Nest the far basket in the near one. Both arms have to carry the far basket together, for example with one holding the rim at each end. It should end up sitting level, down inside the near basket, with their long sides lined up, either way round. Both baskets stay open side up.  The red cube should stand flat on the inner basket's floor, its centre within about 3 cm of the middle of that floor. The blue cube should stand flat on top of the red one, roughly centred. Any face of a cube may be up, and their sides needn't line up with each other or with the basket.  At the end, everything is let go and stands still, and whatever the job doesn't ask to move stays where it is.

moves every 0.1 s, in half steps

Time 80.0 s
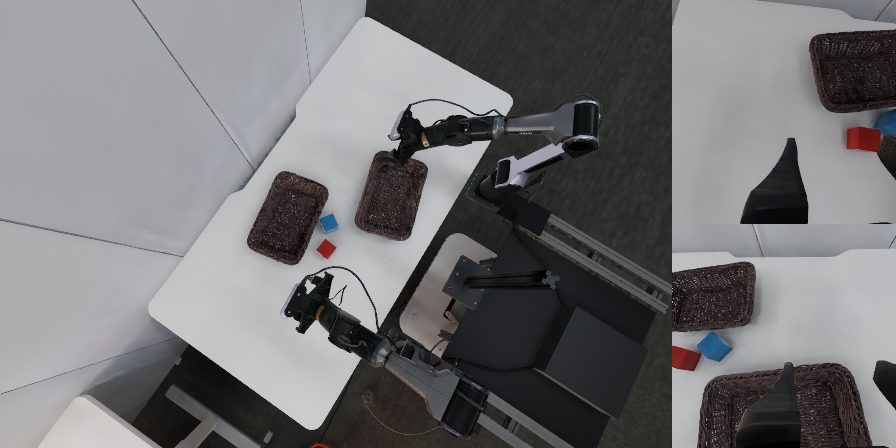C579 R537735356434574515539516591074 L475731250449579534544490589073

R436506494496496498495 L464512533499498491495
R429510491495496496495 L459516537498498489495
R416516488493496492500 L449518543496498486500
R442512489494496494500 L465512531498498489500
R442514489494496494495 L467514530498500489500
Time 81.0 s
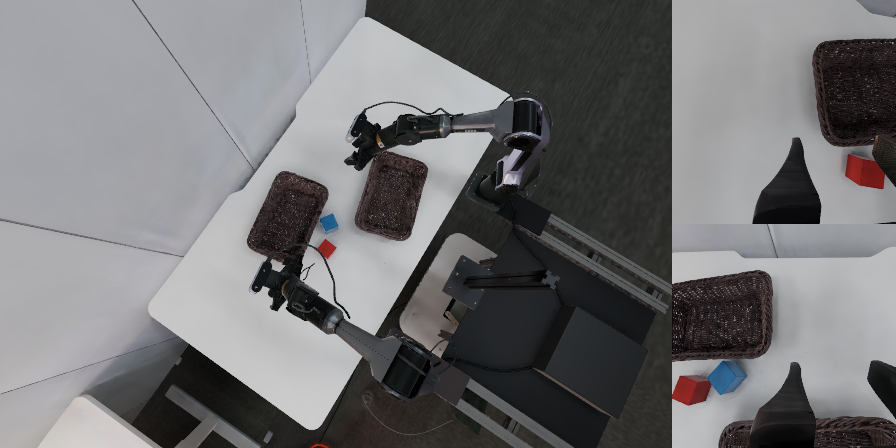C579 R510741353440580508538520590063 L458739263461587529541488591063

R421524478492496491500 L455528541496498486500
R446518481496496493500 L472520531497498490500
R450522479496496493495 L474522530497498490495
R443526479495496491495 L469526533497498490495
R429532475495496491500 L461534540495498489500
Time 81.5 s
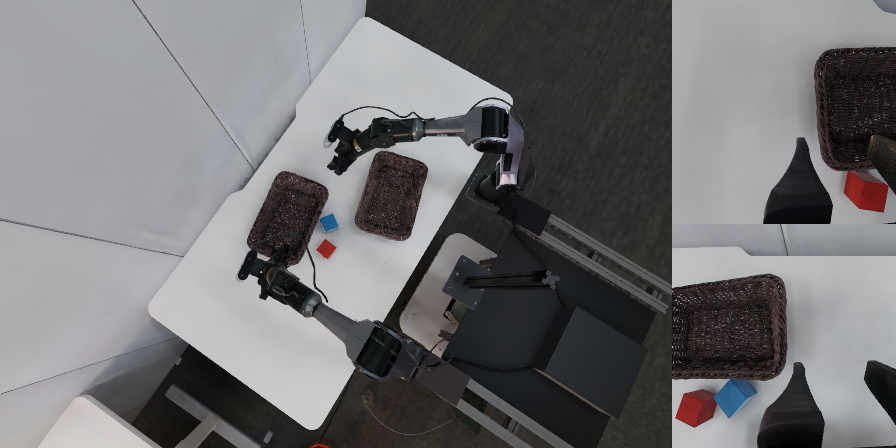C579 R497747350444583504537521590058 L450745269467591526538488592057

R433540470494498490495 L465540538494498487500
R442542470495498491495 L471540534494500487500
R453538472493498492500 L477536528495500489500
R462532476494498494500 L481528523497500490500
R475520482497498495500 L490516518499498494500
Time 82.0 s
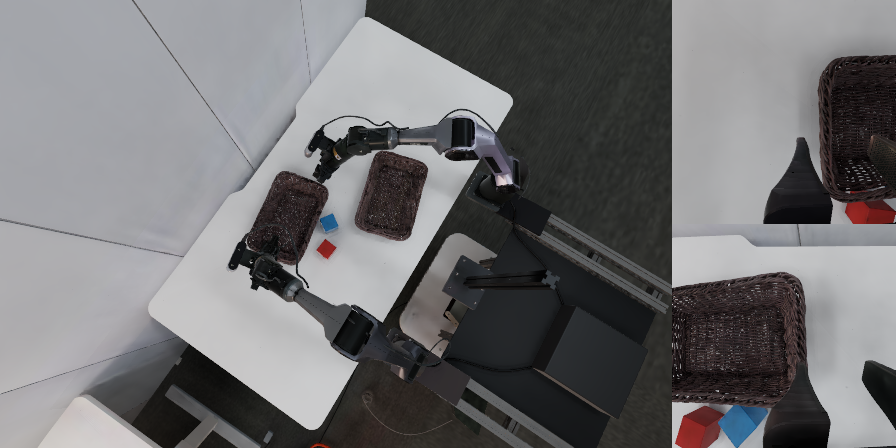C579 R486755346449586500538522590053 L444753275474594522537489592056

R482516485 L493514516497498495494
R486514485498498497500 L495512515498498497494
R486514485 L496512512
R487512487 L497510511498500497500
R489512486498500497500 L497510511
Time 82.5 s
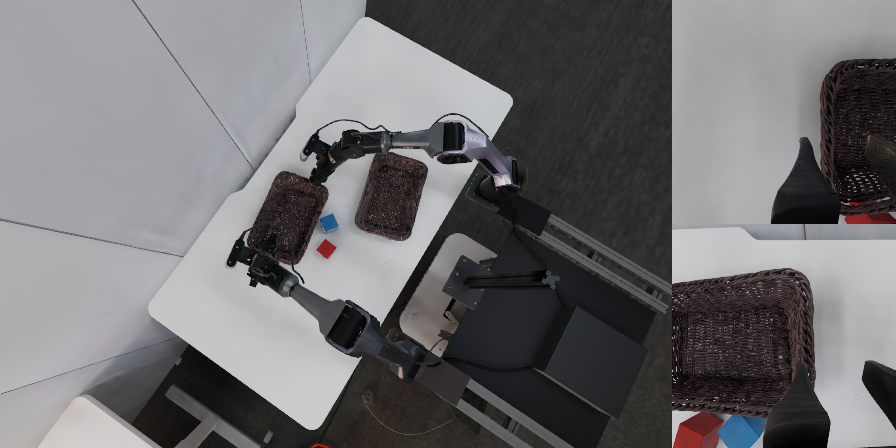C579 R484759344451587499537522590053 L442757276476595520536489593051

R489510486 L497508511500500496500
R489510486 L499508510
R491508489 L499506510
R495504491 L500502507
R498500492 L501498506
